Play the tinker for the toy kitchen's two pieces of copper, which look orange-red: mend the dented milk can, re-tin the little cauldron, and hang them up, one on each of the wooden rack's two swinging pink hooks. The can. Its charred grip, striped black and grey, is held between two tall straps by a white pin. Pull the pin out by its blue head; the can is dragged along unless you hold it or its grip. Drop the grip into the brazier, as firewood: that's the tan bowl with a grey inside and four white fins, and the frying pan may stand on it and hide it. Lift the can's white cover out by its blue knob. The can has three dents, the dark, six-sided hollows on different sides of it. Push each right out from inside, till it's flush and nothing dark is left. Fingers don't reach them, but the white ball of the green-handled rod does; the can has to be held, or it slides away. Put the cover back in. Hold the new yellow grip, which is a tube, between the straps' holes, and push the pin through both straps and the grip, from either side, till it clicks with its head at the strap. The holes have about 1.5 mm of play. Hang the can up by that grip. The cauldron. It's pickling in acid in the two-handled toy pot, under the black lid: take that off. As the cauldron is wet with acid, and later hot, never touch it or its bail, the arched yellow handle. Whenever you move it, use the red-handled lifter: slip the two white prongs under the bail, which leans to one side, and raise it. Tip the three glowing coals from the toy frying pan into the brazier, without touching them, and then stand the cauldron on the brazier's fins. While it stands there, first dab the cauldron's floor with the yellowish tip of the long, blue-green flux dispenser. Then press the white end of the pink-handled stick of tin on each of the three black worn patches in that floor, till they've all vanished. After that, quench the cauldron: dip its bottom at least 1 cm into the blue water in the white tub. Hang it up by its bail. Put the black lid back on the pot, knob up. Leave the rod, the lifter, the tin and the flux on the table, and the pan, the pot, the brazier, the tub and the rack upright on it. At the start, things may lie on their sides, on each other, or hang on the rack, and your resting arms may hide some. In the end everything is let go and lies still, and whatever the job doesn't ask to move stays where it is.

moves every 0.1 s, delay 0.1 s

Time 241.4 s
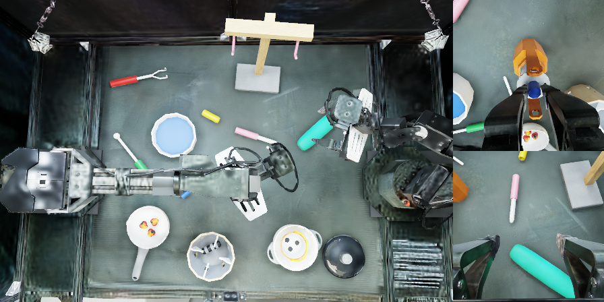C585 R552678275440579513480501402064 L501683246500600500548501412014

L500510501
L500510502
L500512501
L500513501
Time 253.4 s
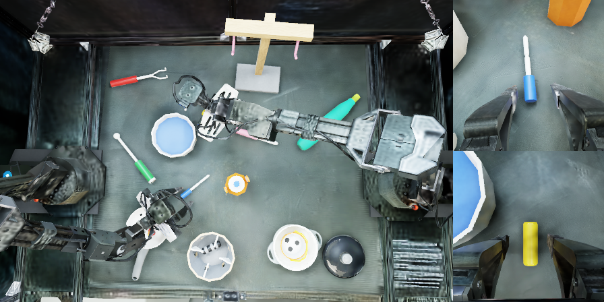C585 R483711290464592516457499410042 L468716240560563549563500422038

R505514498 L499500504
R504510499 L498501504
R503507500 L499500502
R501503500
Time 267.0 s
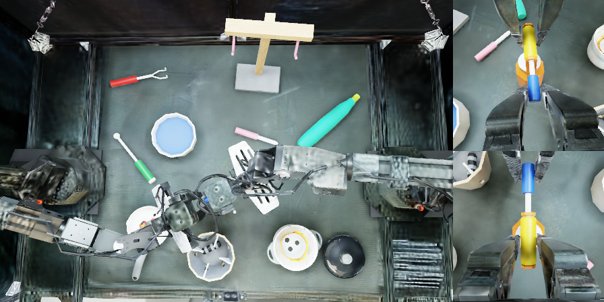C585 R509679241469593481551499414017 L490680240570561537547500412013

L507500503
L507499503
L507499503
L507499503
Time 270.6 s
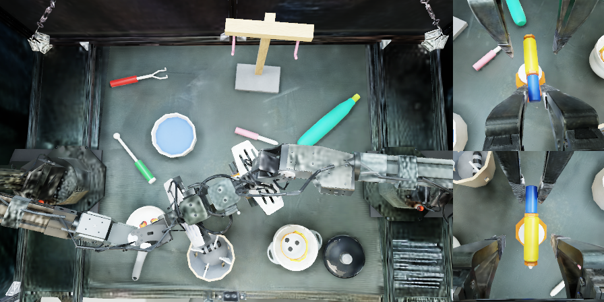C585 R511675241470593480552498415051 L496680243570561537547499412013

R516479526
R518478530501499500500
R517491532501499499500
R517504532501498499500
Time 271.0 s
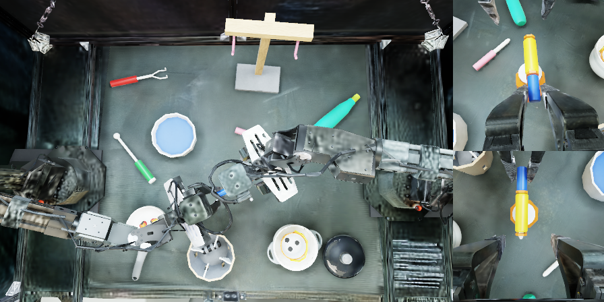C585 R517669249472594481553499415051 L496680243570561537547499412013

R519514532500497498500
R516513525
R518513524499499498500 L500492500
R521516524499498498500 L500485500
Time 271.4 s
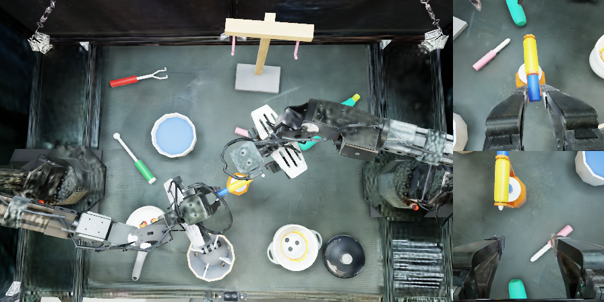C585 R523672260474595481556499417051 L496680243570561537547500412013

R524518529499498498500 L501478501
R519513522 L502480500
R521513520499498498500 L502474502
R524515520498497499500 L502467503
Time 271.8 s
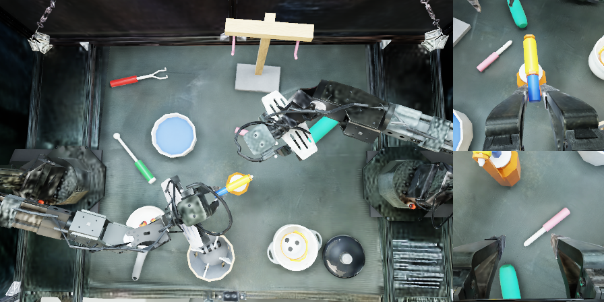C585 R530678268476595480559498419051 L495675243569562537547501412013

R529517525498498499500 L501461505499501498490
R522513520 L502468505
R524513517497499499500 L501476516499502498490
R527515516497497500500 L500483525500506498490
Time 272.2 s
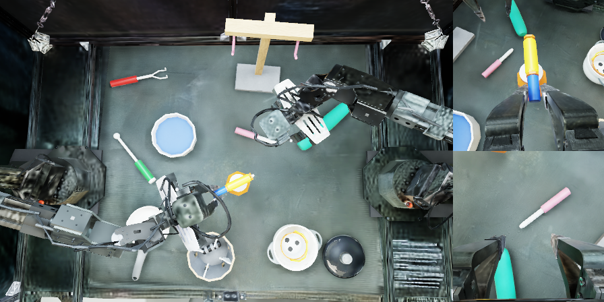C585 R538682276477595478562497421051 L495666244570562535545501410013

R533517520497498500500 L500482532499507498490
R525513515 L499489526499505498490
R526514511497499500500 L498495522499504499490
R531516510496497501500 L498498519499505499490
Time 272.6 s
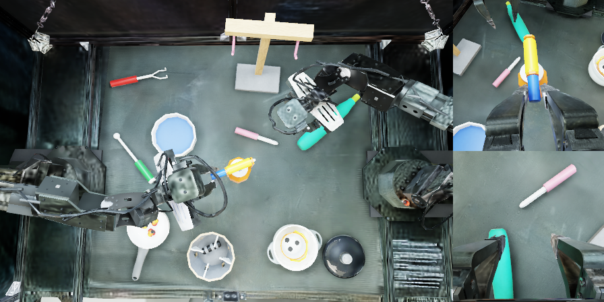C585 R547687283477594476565496424051 L495661253573561530538500407013

R536517514496498502500 L498498522499506499490
R528513510496500502500 L499499518499504499490
R528513506496499503500 L500498516499503499490
R532515503496498504500 L500499514499504499490
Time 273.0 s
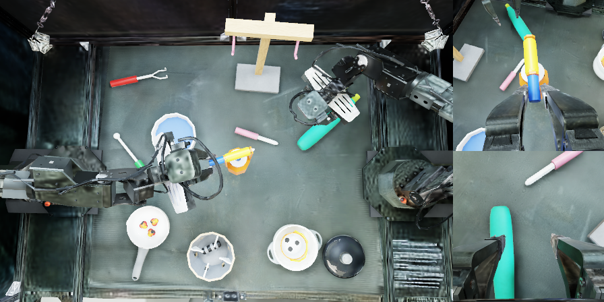C585 R557692287476593472567496426051 L494660260575561525532501405013

R538517504495499504500 L499499517498504499490
R529513503496500503500 L499498514
R529513500496500505500 L499498514498502499490
R532514495496499507500 L500499513499503499490
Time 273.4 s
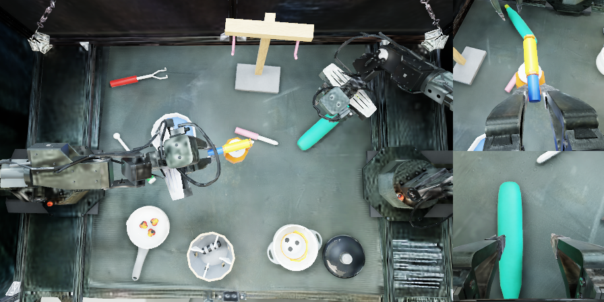C585 R568697290471591469570498428051 L493660265576562521527501404013

R535515496496500507500 L500497515499503498490
R523510496497501504500 L500497518498503498490
R510505495497501502500 L500497520498503498490
R502502495 L499497523498503498490
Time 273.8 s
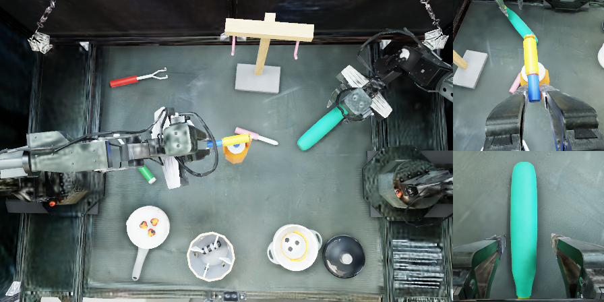C585 R577701290465588468570502429051 L493660270577562517520502402013

R501502495 L499497524497503498490
R501502496 L500496526497504498490
R501502496 L501496528497504499490
R501502497 L502495533497505499490
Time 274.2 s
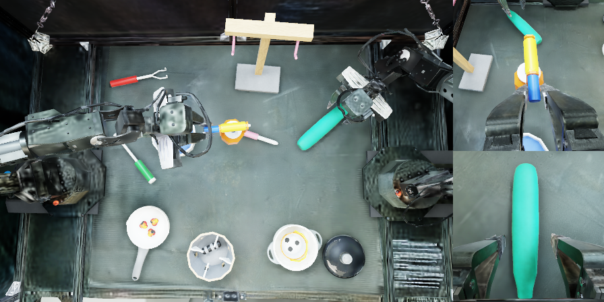C585 R577701289465588467571502429051 L491660278578562511512502401013

R501502498 L501495536497507499490
R501502499 L501495541497507499490
L501495543496507498490
L501494541496507498490
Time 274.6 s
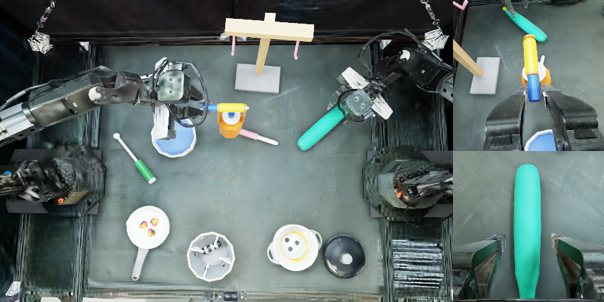C585 R578701289465587466570501429051 L491659290578563502501502400013

L501494539497507498490
L502494535498506498490
L503495530498504498490
L504495523498503498490
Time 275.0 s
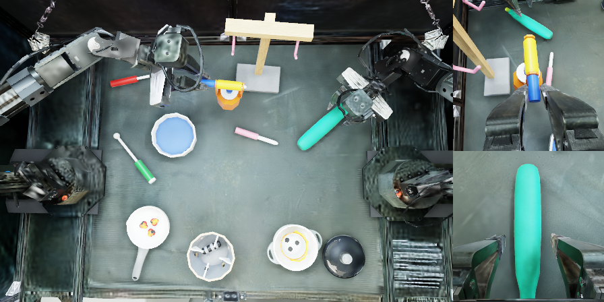C585 R578701289465587466570501429051 L490659303578563494491501400013

L504495519
L505496516
L505496515
L504496514
